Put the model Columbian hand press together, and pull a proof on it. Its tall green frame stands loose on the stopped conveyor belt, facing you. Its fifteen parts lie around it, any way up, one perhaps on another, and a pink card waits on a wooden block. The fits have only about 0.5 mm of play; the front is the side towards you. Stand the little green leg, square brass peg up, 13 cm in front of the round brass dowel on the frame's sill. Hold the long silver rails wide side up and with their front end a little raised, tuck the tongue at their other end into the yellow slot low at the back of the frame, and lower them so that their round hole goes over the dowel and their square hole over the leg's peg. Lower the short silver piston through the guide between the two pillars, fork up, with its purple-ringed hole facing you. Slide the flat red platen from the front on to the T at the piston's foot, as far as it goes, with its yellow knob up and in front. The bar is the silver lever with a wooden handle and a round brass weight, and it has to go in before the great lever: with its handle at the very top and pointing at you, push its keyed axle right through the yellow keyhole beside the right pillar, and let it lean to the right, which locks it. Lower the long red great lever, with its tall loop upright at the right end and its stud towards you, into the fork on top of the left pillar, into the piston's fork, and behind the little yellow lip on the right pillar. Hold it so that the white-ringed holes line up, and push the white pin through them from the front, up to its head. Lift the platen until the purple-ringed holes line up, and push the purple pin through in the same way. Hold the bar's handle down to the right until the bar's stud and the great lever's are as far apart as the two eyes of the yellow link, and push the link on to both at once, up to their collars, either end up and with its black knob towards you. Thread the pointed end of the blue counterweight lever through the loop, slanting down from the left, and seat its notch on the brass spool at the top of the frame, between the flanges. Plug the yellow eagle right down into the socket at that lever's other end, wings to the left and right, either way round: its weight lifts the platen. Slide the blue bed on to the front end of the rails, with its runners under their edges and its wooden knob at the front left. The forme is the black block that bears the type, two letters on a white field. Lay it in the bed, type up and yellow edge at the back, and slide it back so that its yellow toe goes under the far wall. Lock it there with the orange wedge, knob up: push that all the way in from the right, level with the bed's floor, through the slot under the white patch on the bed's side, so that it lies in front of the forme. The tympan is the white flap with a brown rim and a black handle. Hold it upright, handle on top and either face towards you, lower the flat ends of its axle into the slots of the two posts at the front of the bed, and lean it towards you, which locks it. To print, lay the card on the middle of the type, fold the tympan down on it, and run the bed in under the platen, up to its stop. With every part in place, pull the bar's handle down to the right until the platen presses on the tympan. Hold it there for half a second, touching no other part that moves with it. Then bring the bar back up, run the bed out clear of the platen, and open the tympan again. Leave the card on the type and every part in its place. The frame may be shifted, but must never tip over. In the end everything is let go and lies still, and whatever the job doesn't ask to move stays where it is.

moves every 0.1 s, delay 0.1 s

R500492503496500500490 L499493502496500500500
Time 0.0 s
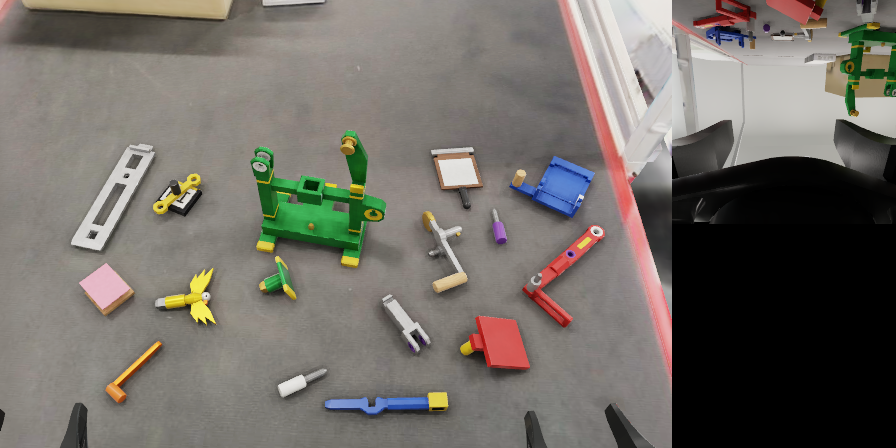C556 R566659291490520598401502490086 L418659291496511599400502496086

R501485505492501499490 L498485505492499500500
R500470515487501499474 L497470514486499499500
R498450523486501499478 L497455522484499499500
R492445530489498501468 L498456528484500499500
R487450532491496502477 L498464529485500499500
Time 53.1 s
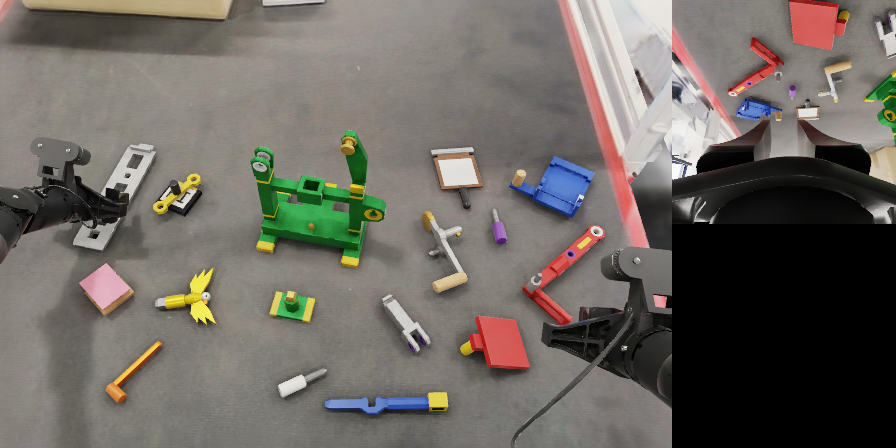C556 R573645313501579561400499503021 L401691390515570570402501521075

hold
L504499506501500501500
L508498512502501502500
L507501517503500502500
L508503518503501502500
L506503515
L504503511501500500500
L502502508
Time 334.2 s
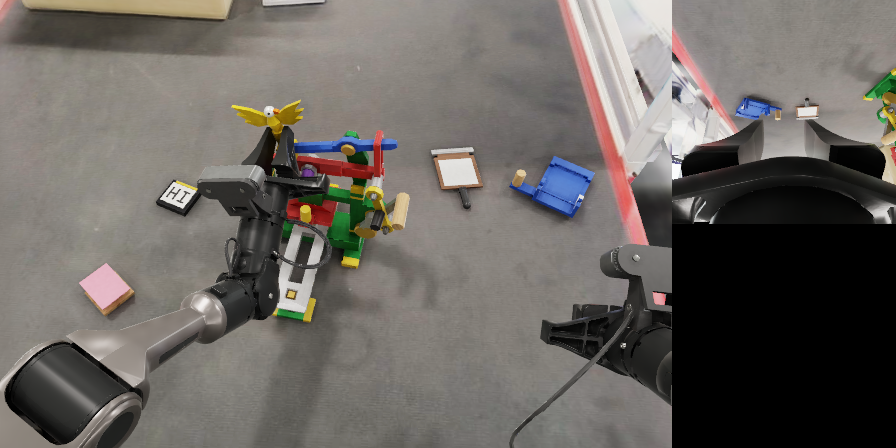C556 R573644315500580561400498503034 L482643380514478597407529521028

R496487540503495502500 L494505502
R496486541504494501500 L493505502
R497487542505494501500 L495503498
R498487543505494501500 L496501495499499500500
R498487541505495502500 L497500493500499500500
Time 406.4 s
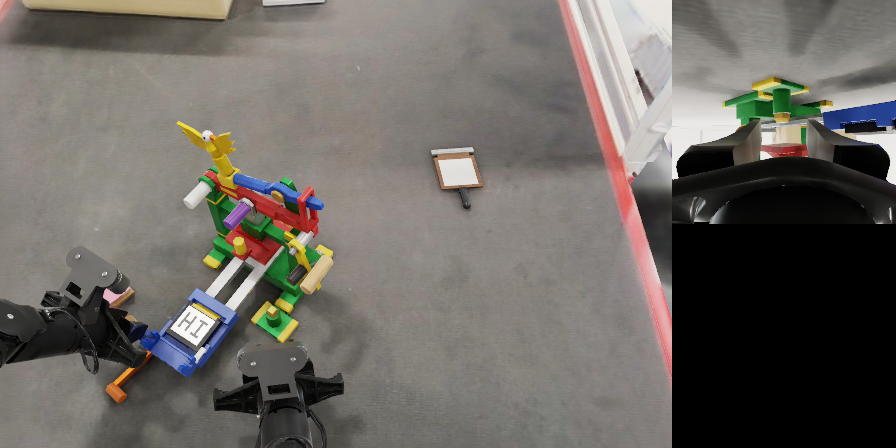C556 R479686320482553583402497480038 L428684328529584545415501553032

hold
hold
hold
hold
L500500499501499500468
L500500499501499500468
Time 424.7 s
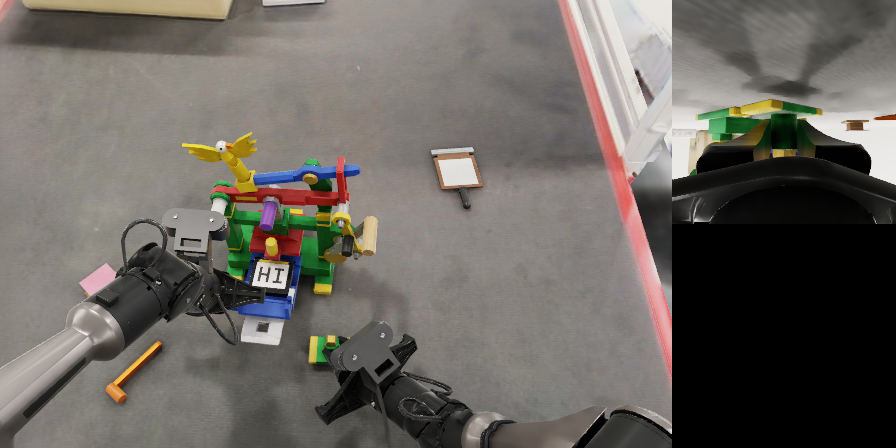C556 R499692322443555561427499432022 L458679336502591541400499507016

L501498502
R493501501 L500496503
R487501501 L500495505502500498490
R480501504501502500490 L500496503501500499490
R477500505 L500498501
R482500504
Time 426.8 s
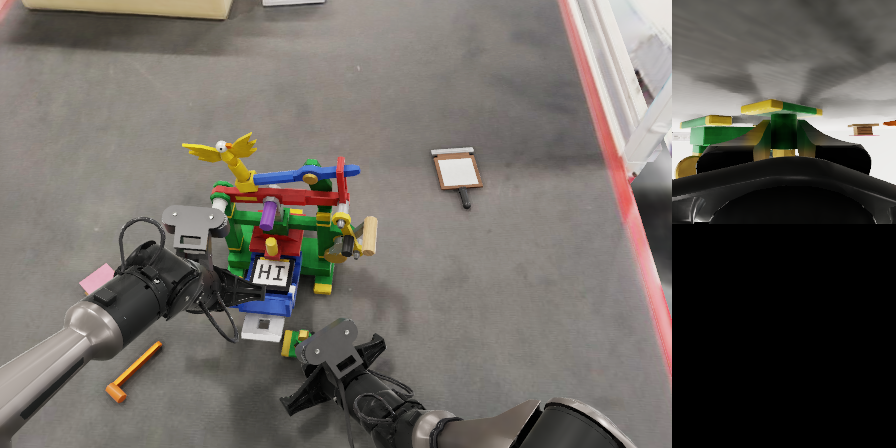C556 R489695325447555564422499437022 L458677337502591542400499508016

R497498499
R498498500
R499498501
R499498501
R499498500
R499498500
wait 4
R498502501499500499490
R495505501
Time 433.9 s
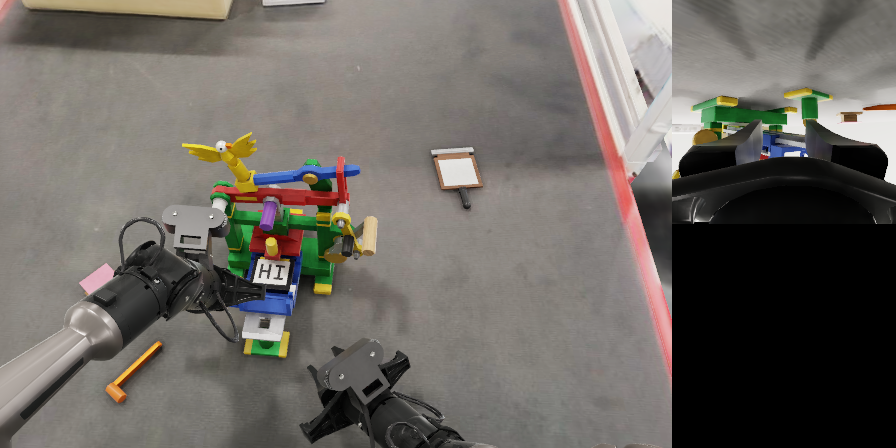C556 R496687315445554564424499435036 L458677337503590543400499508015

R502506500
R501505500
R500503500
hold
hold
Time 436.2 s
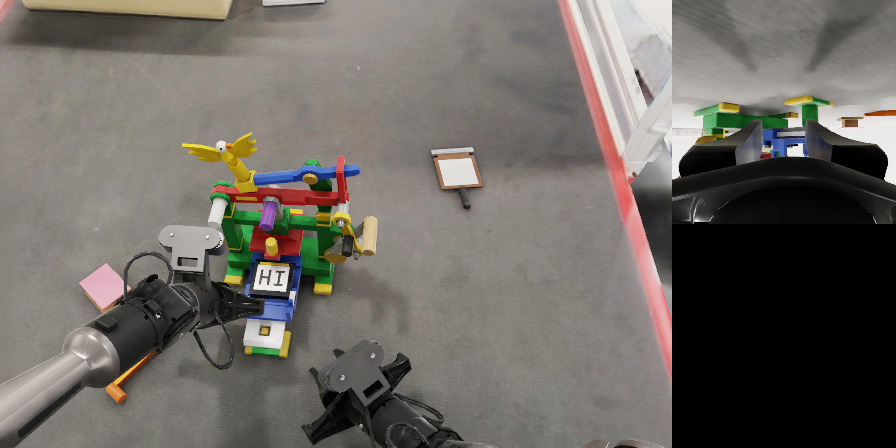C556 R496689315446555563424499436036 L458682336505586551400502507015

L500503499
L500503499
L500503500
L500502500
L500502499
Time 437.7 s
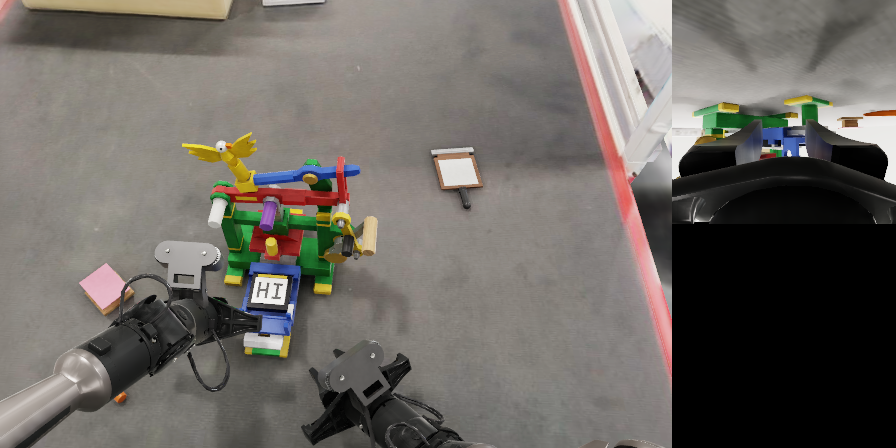C556 R496689315446555563424499435036 L457683329505585552400501507015

L494503472498499502490
L494504479498499502490
L494503481498499502490
L494502483498499502490
L494502483498499503490
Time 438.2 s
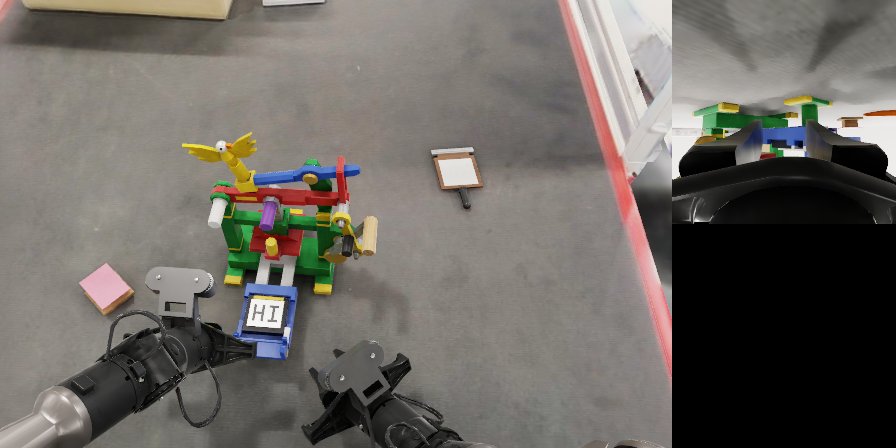C556 R496689315446555563424499435036 L456683321505585552400502507016

L495502485498499503490
L495503490498499503490
L495504490498499503490
L496505489498500502490
L497505487
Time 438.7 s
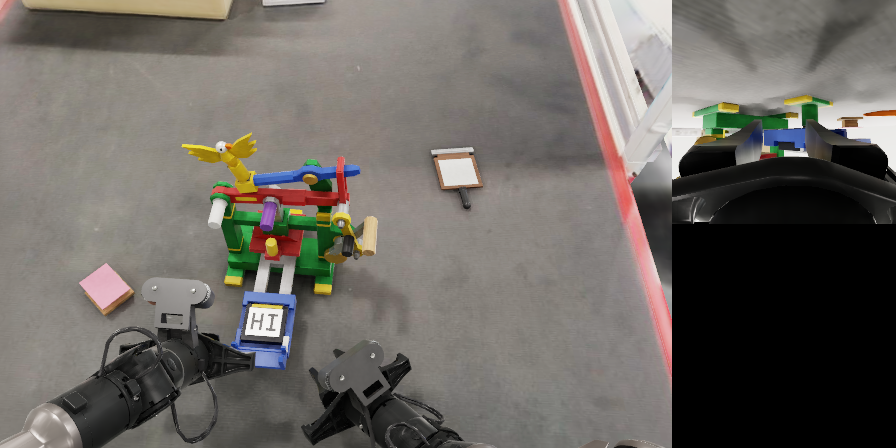C556 R496689315446555563424499435036 L456682318505585552400502507016

L498505486499501502490
L498505491
L497504495
L498504497
L498504498
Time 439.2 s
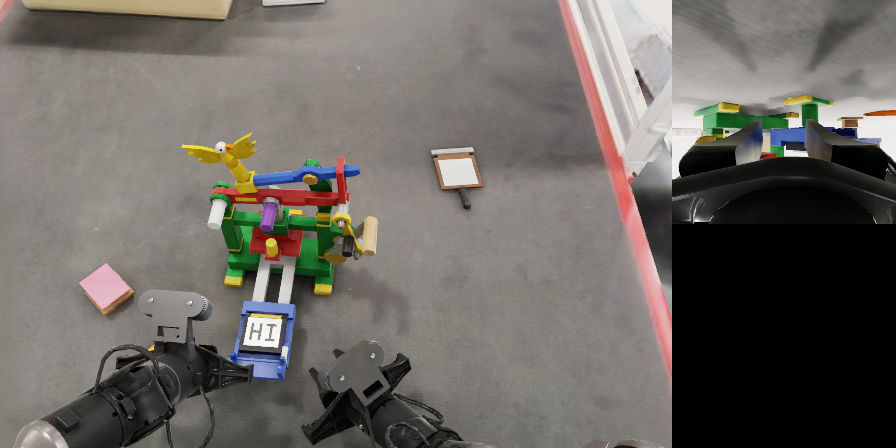C556 R496689315446555563424499435036 L456682315506585553400502507016

L498504498
L498504499498500502490
L498503499
L498503499
L498503499
L498503499
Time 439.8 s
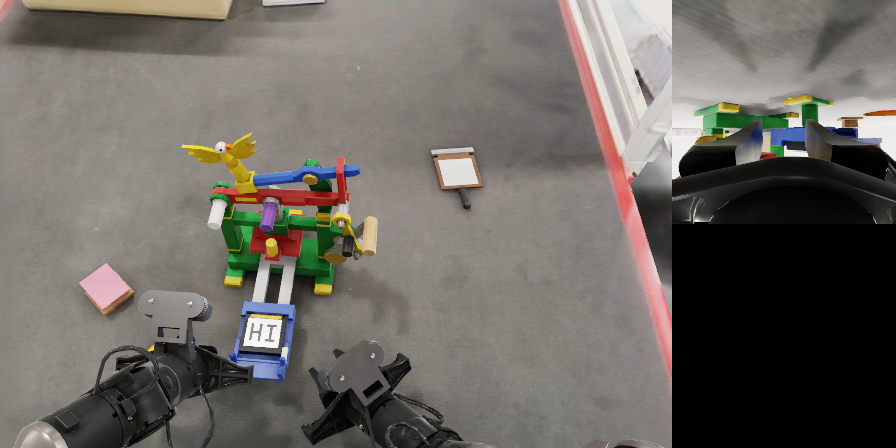C556 R496689315446555563424499435036 L456682315506585552400502508016

L498502499
L498502499
L498502499
L498502500
L498502499
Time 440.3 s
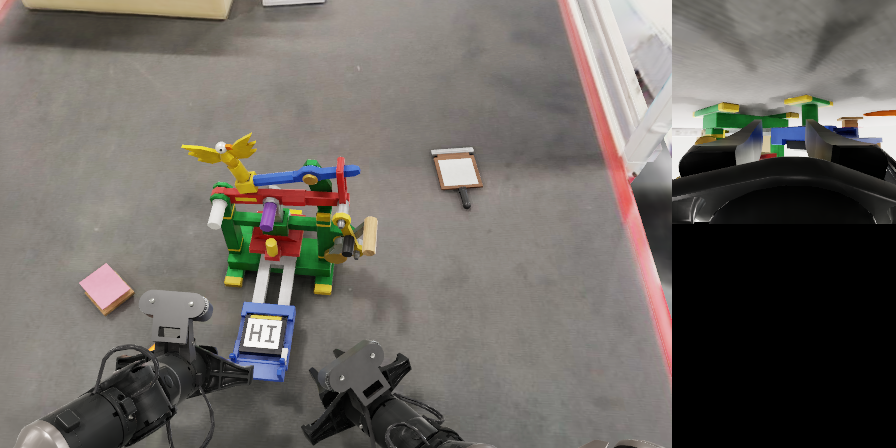C556 R496689315446555563424499435036 L456683315505585552400501508015

L499502499
L499502499
L499502499
L499502500
L499501500
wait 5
R504488509500503502500 L500501499500500501514
R507476518500505503500 L501501499500501501510
R507475519500505503500 L501501499500501500507
R514473522498506502500 L500502498500502501508
R521473524497507501500 L500503497500502501508
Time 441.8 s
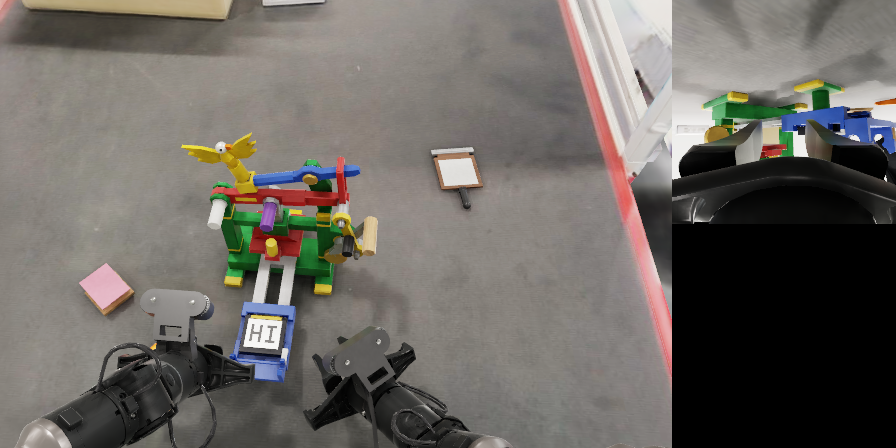C556 R499684320448555566421497439036 L456682315505585552400502507029

R527472526496508500500 L500503497
R520477520497506500500 L500503497
R522478516497506500500 L500503497
R527476516496506500500 L500503497
R532473518496507499500 L500503498
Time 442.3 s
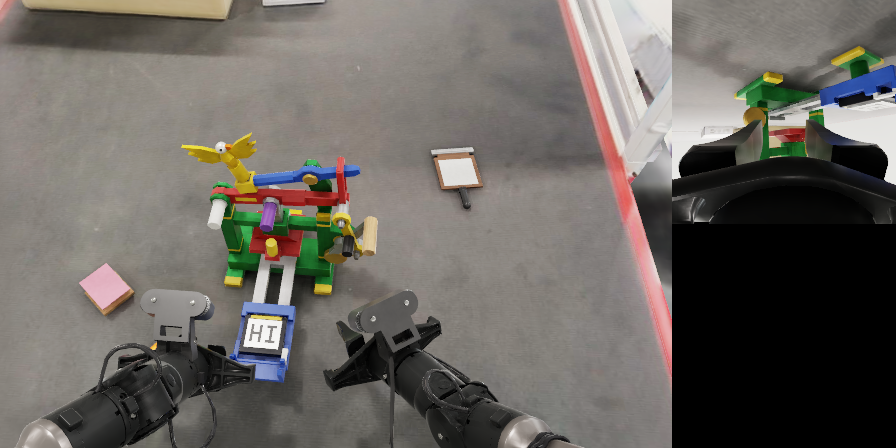C556 R508675327454558567415493448036 L457683315505585552400502508033

R525477514497506499500 L500502499
R534474513497508498500 L501487495502501500500
R545469513495510498500 L501473491502500499500
R550468511495511498500 L498472488501500500500
R546471506495510498500 L494478487498501501500
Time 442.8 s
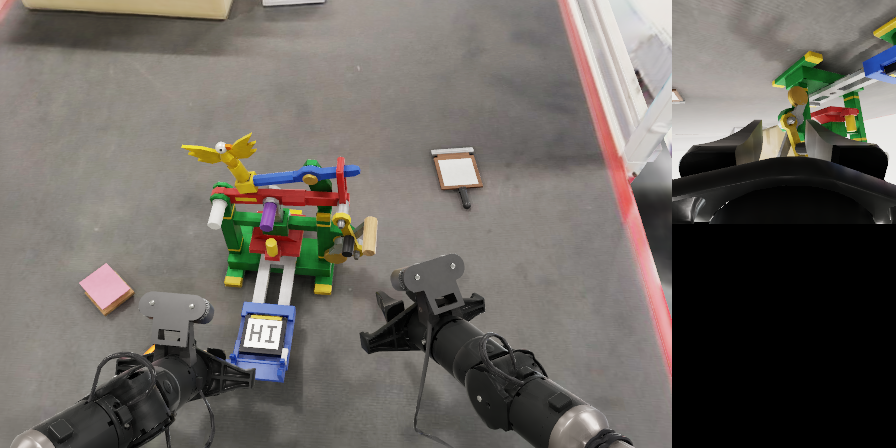C556 R521666332462562569410492458036 L457679313507584554400502509033

R543476502495509497500 L494484487497502503500
R530484500496506497500 L495489491497501502500
R531485498496506497500 L492494491495503504500
R534484496496507497500 L488498489493505505500
R540481495495509497500 L485501486491506506500
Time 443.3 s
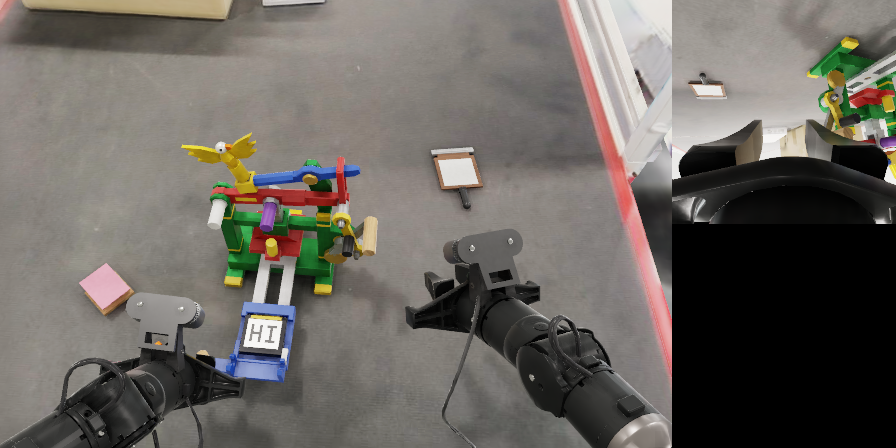C556 R536657333471566570405492469036 L455674308506586550401499513033

R530486496496507498500 L488500490493504504500
R530488492496507498500 L490502492492505505500
R534489488495508497500 L491505492490506505500
R540486485494510497500 L490507491488508506500
R531490489495507498500 L493507493490506504500
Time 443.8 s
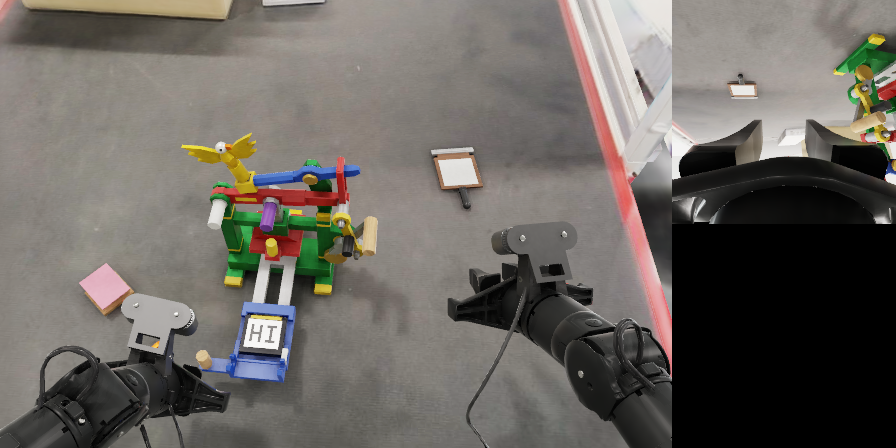C556 R549651330480569570403494479036 L451675304503591540402494521033

R530492486494507498500 L492506498490507504500
R532493482494508497500 L491506503490507504500
R536491477493510497500 L490507505489509505500
R527494483494508498500 L493506502491507504500
R528499480493509498500 L490507506491507503500
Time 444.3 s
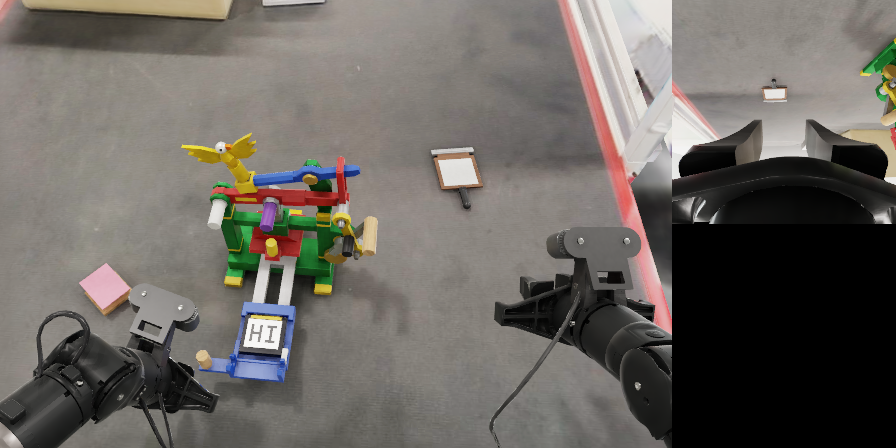C556 R561645323490572568401496490036 L447677305501596530406491534033

R531502476491510498500 L487508512490507503500
R536504470489511497500 L484510516489509504500
R527505477491508498500 L488507511491507502500
R515505487493505499500 L485510513490509502500
R506505495495502499500 L482512515489510501500
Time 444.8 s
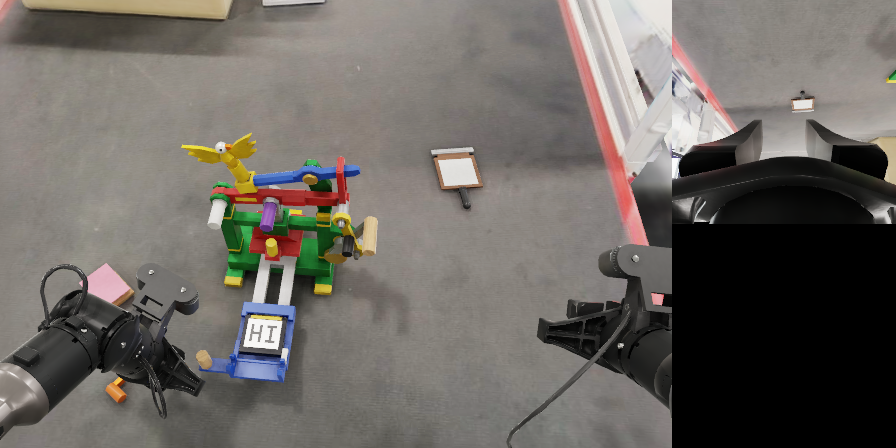C556 R572644314499577564400497502036 L442681311498598520412489545033

R503505497495501499500 L481513515489510501500
R503505498496501499500 L483512511490509500494
R502506498496500500500 L486510507492507499494
R501505499496500500500 L489508504493506498500
R501504500497500500500 L492506501493504498500
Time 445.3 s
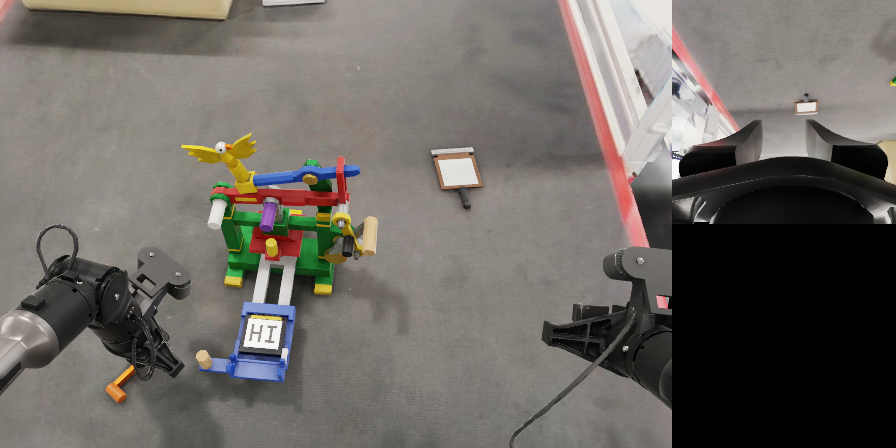C556 R573644313501578563400498503036 L434686319497599511419491558027

R500504500 L494504500494503498500
R500504501 L496503499495502498500
R500503500 L496502499495502497500
L496502498495502497500
L496502498495502497500
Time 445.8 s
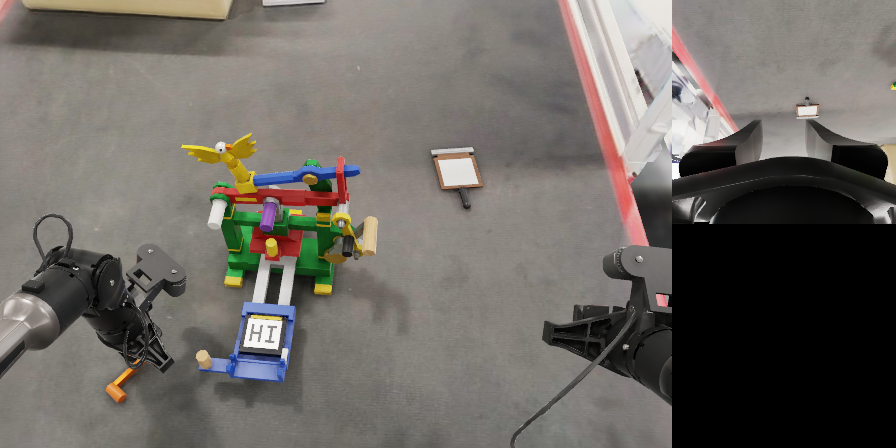C556 R573644313501579561400499503036 L431689322498600507423494563027

L498500497495501498500
L500498496496500498500
L502497494496499497500
L502497493497498497500
L502496493497498498500
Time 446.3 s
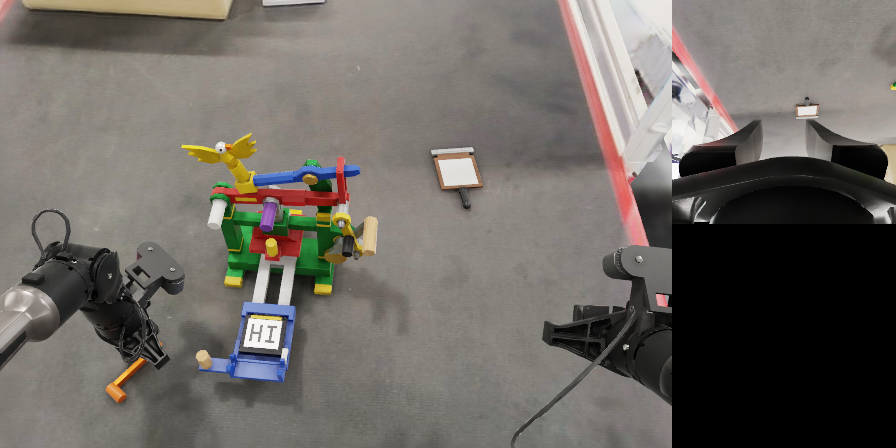C556 R573644313501579561400499503036 L430690323498600506425494565027

L502496493497498498500
L502496494497498498500
L502497497
L501497499
hold
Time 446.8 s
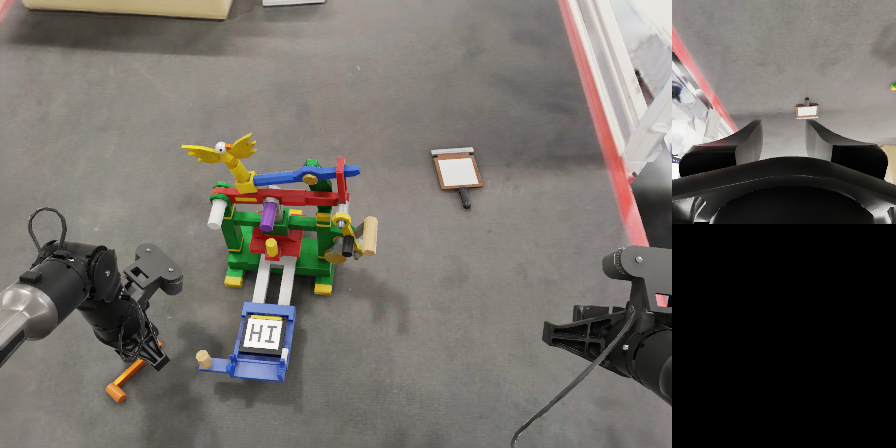C556 R573644313501579561400499503036 L430690321499600503423498564027

hold
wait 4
L500508499
L501514498498500500500
L501516497
L501519498
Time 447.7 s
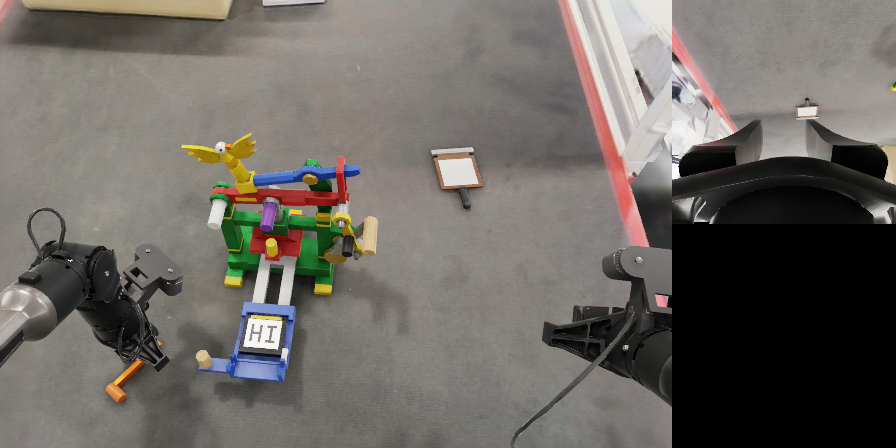C556 R573645313501579561400499503036 L430691321500600501423499564027

L501519498
L501517499
L502516499
L502514499
L501514500
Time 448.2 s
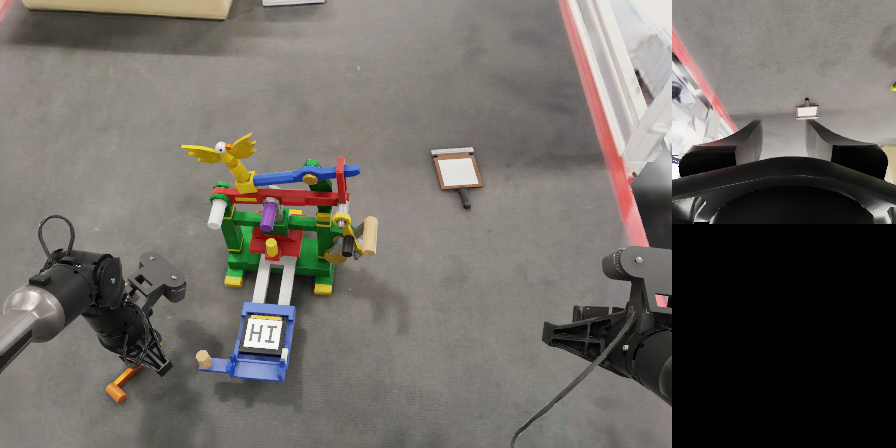C556 R573645313501579561400499503036 L430695321500600501423499564027

L501514501501500500500
L501513501
L501510500
L500508499
L500507499
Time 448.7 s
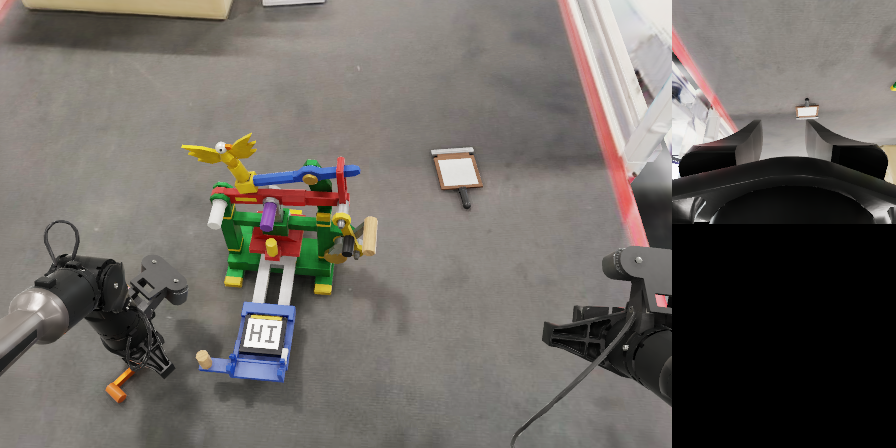C556 R573645313501579561400499503036 L430697321500600502423498564027

L500506499
L501506498
L501505499
L500503499
hold
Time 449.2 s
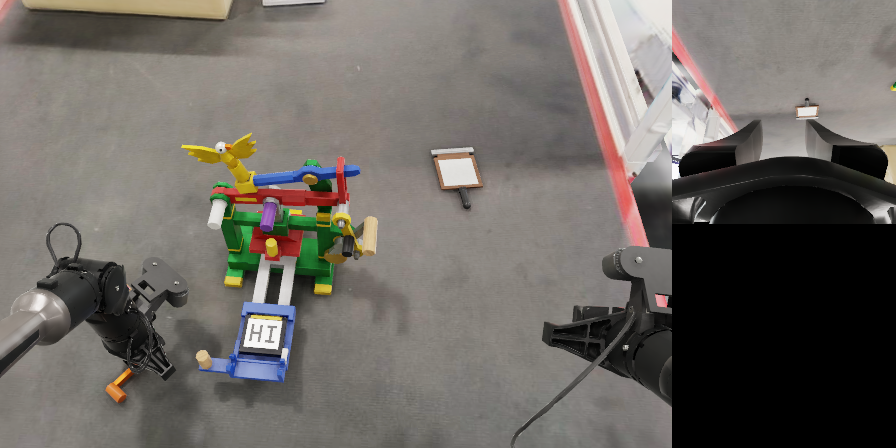C556 R573645313501579561400499503036 L430699321500600502423499564027

hold
hold
hold
L501500500500500500473
L501500500500500500473
L500500500500500500488
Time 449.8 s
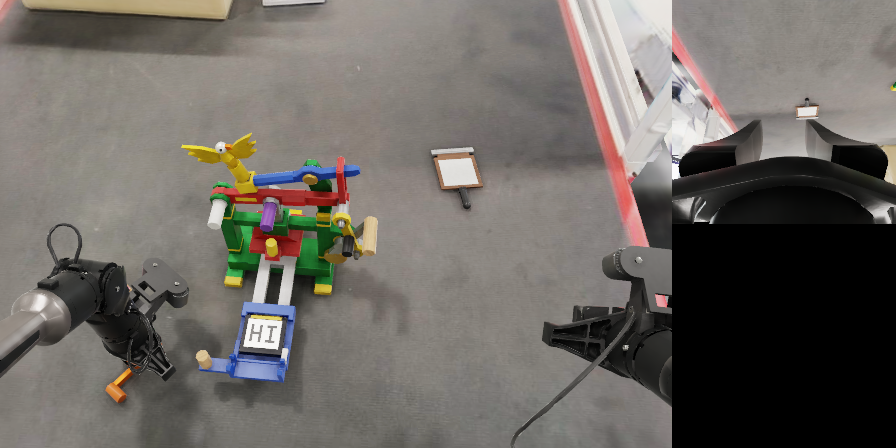C556 R573645313501579561400499503036 L430699321500600502423499564007

L500500500500500500494
L500500500500500500494
L500500500500500500494
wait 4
R494500503500501504500 L500490502501500499494
R488501505500502509500 L500481503
R479504506499505516500 L505470503503499498494
R471506506498506521500 L509461503505498498494
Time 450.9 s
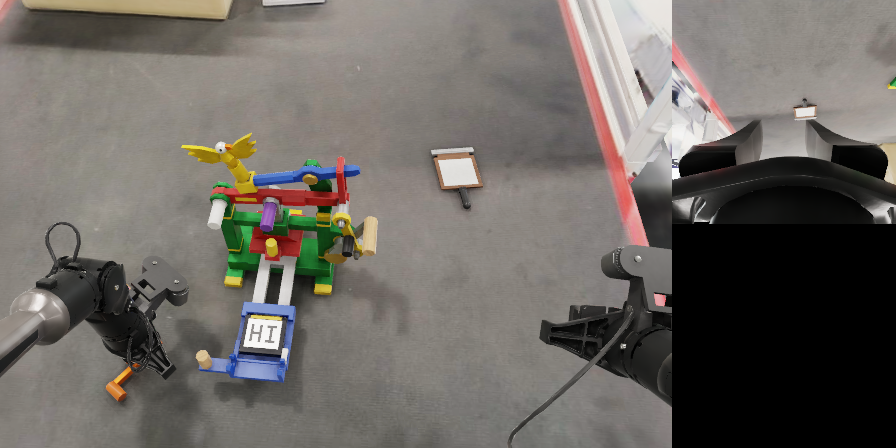C556 R572645314498580560400494505036 L430697321500600503423498563007

R467507505496507524500 L519460502509493494494
R465508504495507524500 L527463502513488491494
R465507503494507524500 L532464501514485488494
R466506502493508524500 L533465501515485487494
R475504502495506517500 L524474503511489490494
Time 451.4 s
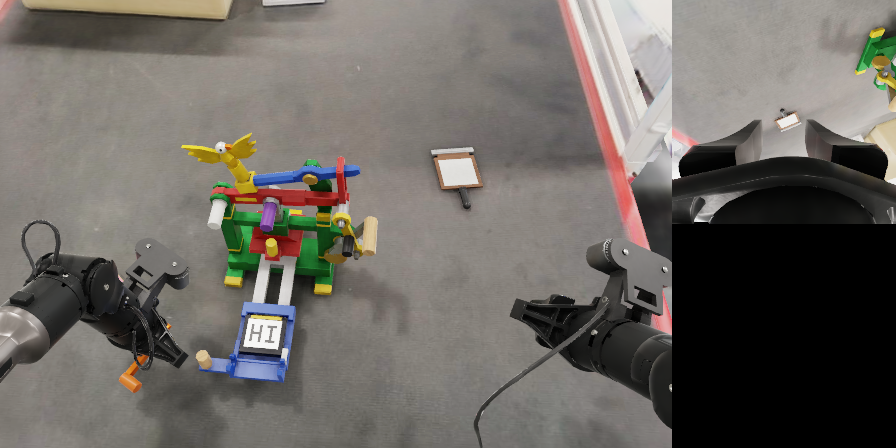C556 R559649315478580556409462518036 L440682321509598518415499553007

R475503501495506517500 L523473503511488489494
R473502500494506519500 L526470502512487487494
R477501500495505516500 L521474502511489489494
R476501500494505517500 L523471502511489487494
R473501499493506519500 L525468500512488484494
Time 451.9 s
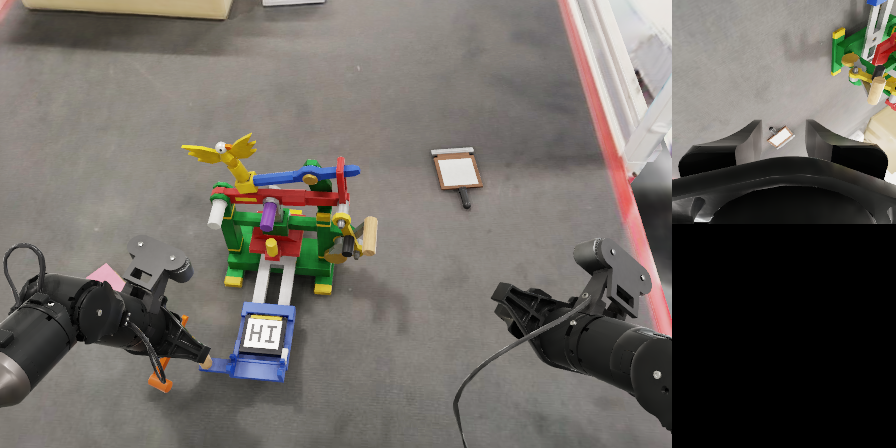C556 R552650316467578554419447527036 L448674319518594529409504541007

R477500499494505515500 L520474502510490487494
R475499498493505517500 L521471501510490485494
R472499498491506519500 L524467500511489482494
R468498497489508522500 L528466504513487479494
R467498496488508523500 L529468511514485478494
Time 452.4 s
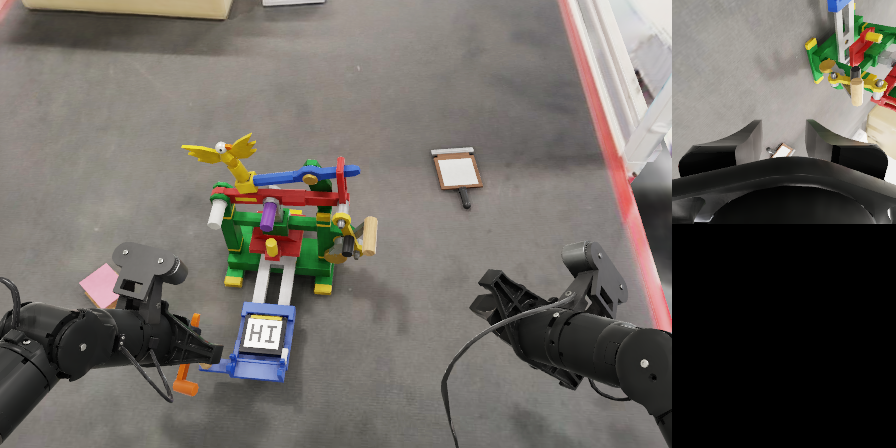C556 R542651316454574550437434541036 L458663314531585542406520529007

R467497496487508523500 L528478522513484479494
R467497495486508523500 L528485531513484479494
R467496494485508523500 L526486535514484479494
R467495494485508523500 L525485536515484478494
R468494493485508522500 L523482534516485478494
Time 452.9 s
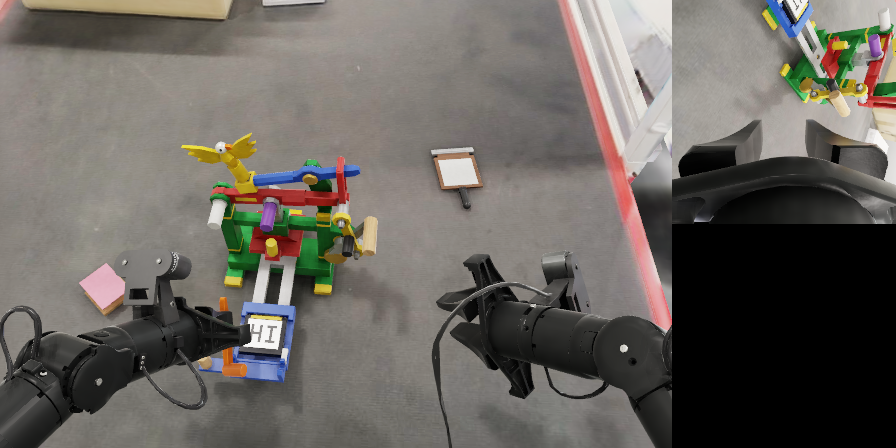C556 R533651316442568546461428558036 L467661319539572557409538515007

R468494493484507522500 L521479533517485478494
R469493492483507522500 L519477530517486477494
R469493491483507522500 L517475528517486477494
R470491491482507522500 L515472525517487477494
R470491490482506521500 L513470523518487477494
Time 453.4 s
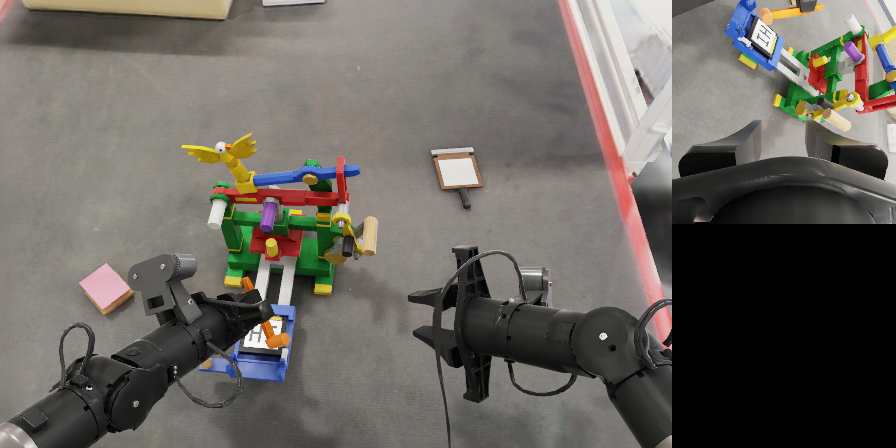C556 R522650316431559542491435576036 L476660327545552573422563503007

R470491489481506521500 L510468520518488477494
R471489489481506521500 L508467517518488477494
R471489489480506521500 L506468512517489476494
R471488489480505521500 L505469509517490476494
R472488488480505521496 L503471505516491477494
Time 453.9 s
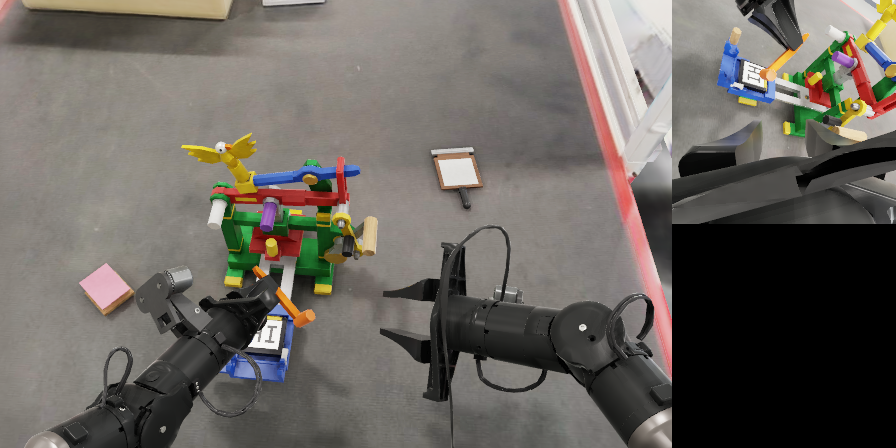C556 R514650316424552540512452587036 L480657330544534583439580500007

R472487488480504521500 L502472501515492478494
R474488489480505520500 L501470499515493478494
R475489490480505520500 L500468498515494477494
R477491493481505518500 L500469501514496483494
R480492493483504515500 L500471503512497490494
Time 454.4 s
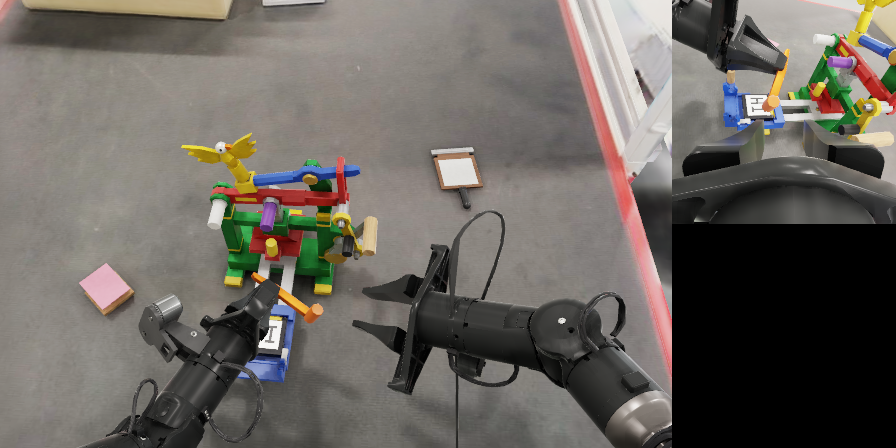C556 R507649317420544540532476592033 L481656328542517589462592500007

R482492493485503513500 L501474504511498495494
R485489491490500511500 L501475504511499496494
R485486491492499511500 L501475505511499497494
R484484492492499512500 L501475505511499497494
R483483493491500513500 L501478504510499497494
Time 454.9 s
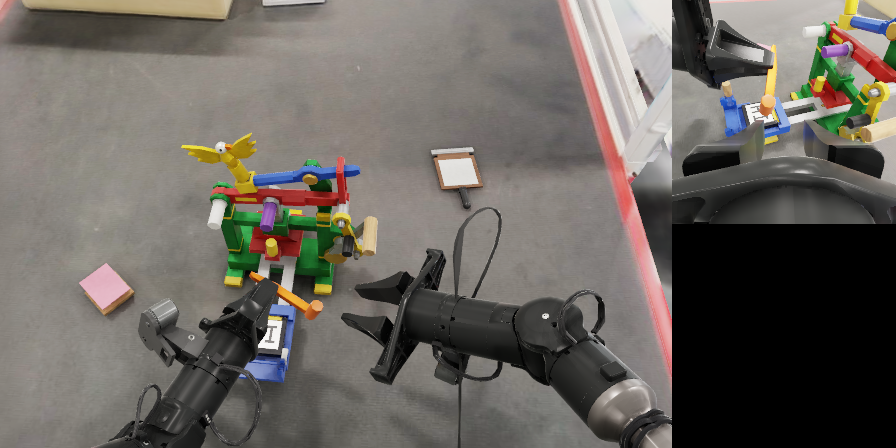C556 R505652320420544542543492590033 L480654327541514590466594501007

R483482493492500513500 L501481504508500498494
R484481491494498511500 L501486502506500499494
R486480488497496509500 L501492501503500499494
R487480487498495508500 L500496501
R488480487499495508500 L499499501
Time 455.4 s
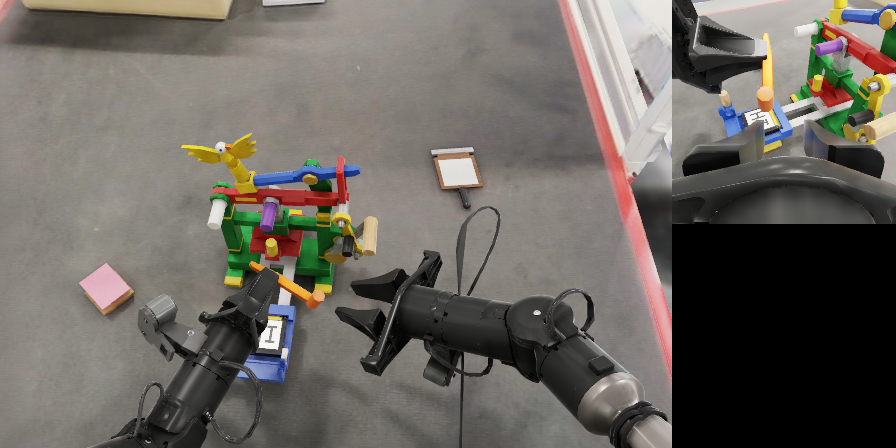C556 R504652321420542543548501588033 L481649328541506591468594508007

R488480487499495508500
R488481486499494508500
R489482487499494507500
R491486488499495505500
R494490491500497504500
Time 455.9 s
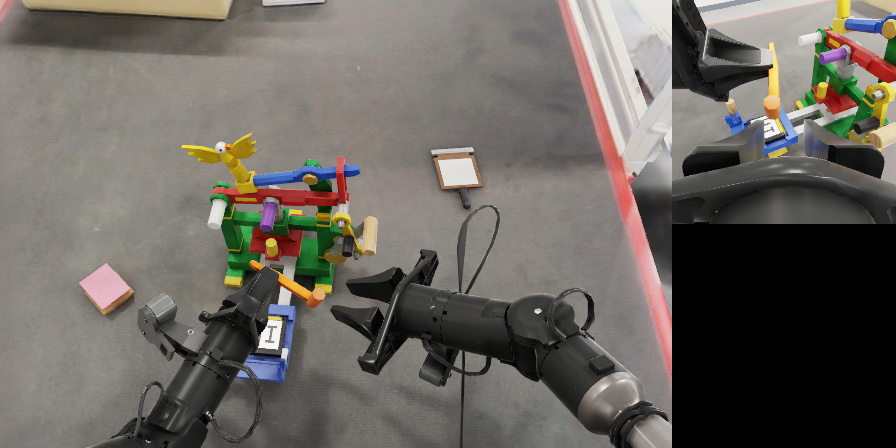C556 R502650320418539541546504589033 L481649328541505591468594509007

R497495495
R499498498
hold
R501502499
R501502499
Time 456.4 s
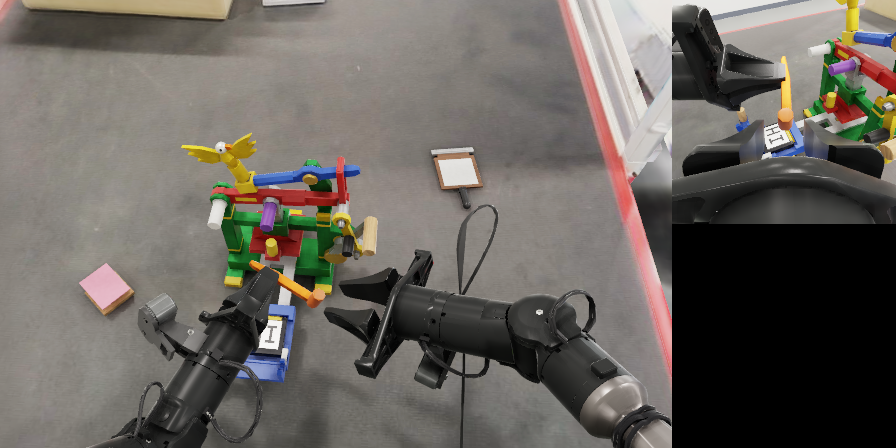C556 R500647319416537540544505590033 L481649329541505591468594509007

R501502499
R501502500
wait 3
R498504506500500499500
R495507512500501498500
R495507512
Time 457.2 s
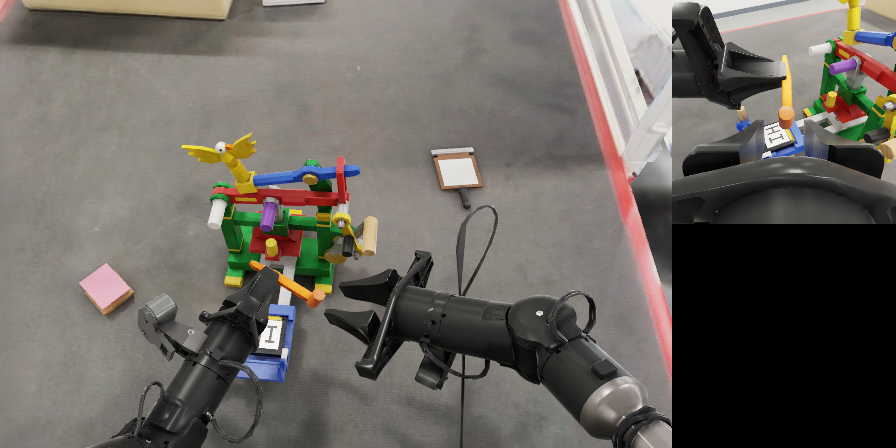C556 R500648319416537539544504590033 L481649329541505591468594509007

R491507511
R489506510
R489506510
R491504508
R491503506
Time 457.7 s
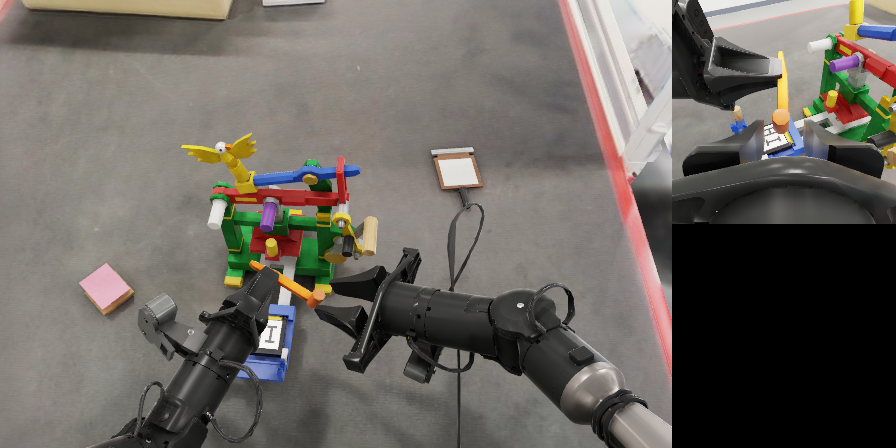C556 R497651321416538539544505590033 L481649329541505591468594509007

R491501504501500500500
R490501503
R490501502501499501500
R492500502
R495500503
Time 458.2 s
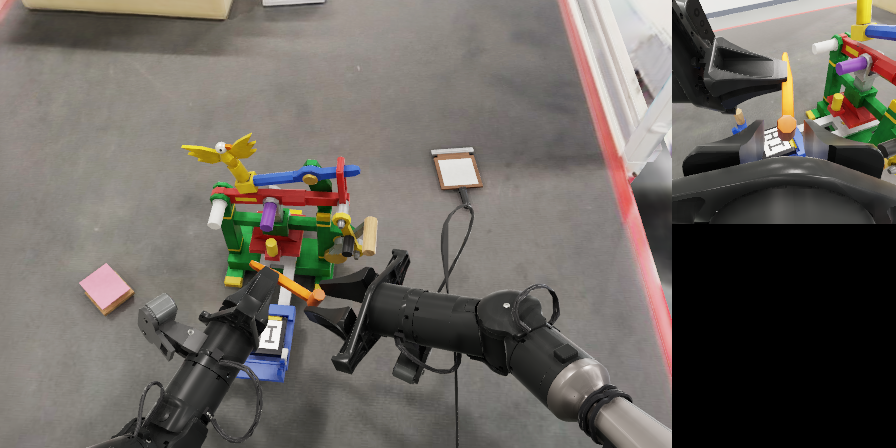C556 R494652321416537539543505590033 L481649329541505591468594509007

R496500503
R497500503
R498500503
R498500503
R498499503
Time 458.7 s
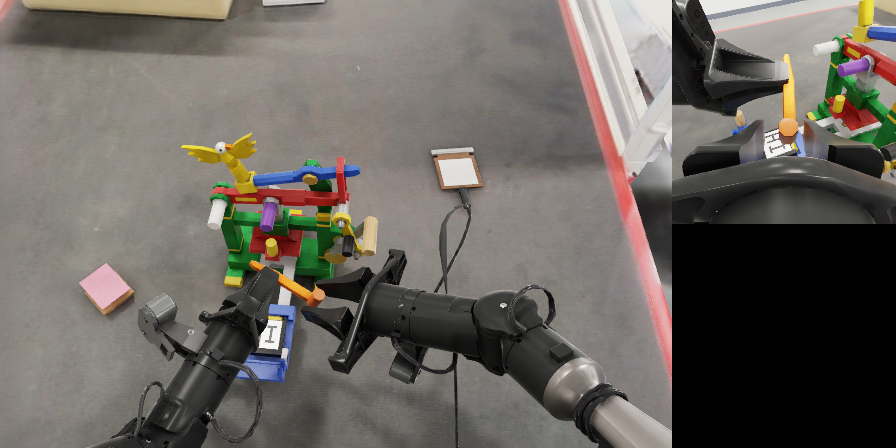C556 R493652321415537539543505590033 L481649329541505591468594509007

R499499502
hold
hold
hold
R500501500500500500468
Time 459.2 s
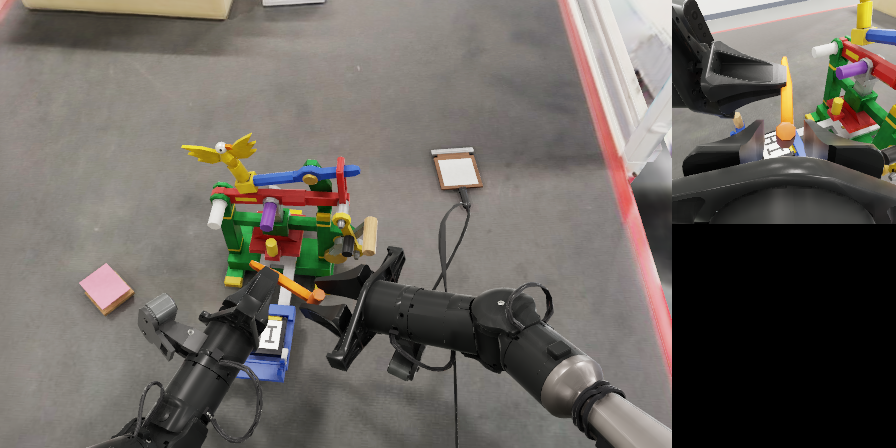C556 R493651322416537539543504590033 L481649329541505591468594509007

R500501500500500500468
R500501500500500499483
R500500499500500500487
R500500499500500500487
R500500499500500500487
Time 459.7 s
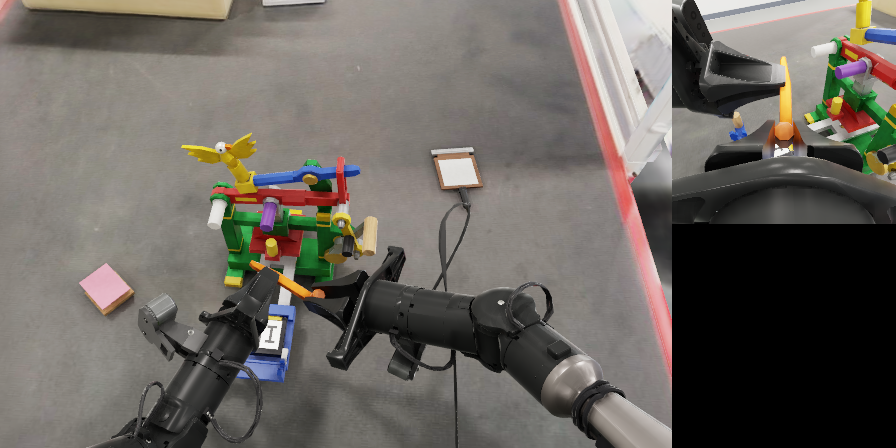C556 R493652322416537539544504590015 L481649328541506591468594509007

hold
hold
hold
hold
L500499500500500500516
L500500500500500500516
L500500500500500500511
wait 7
R506510497499498497490 L497498493
R512519494499495495490 L494497487501500499500
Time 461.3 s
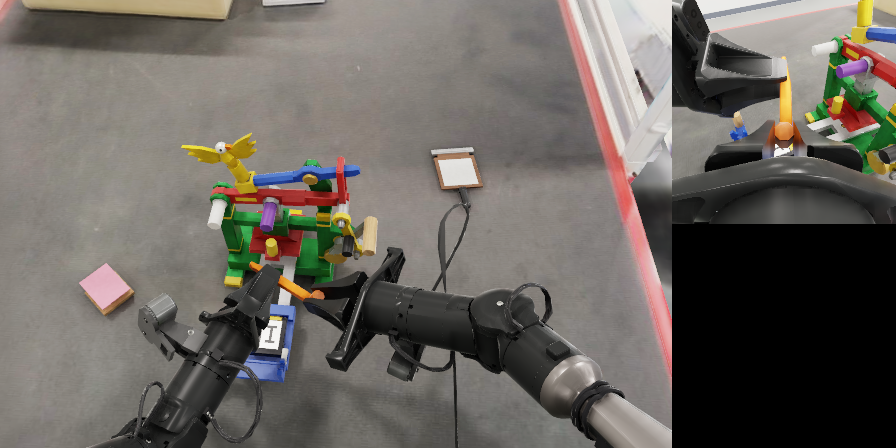C556 R493652322416537539544504590015 L481649328541506591468594509022

R519529490499492491490 L491500480500500500500
R523535487499491489490 L490502477499500502500
R522535488498492489490 L491501480
R522534486497491490490 L492499491499500506500
R523535484497490490490 L494498502498501510500
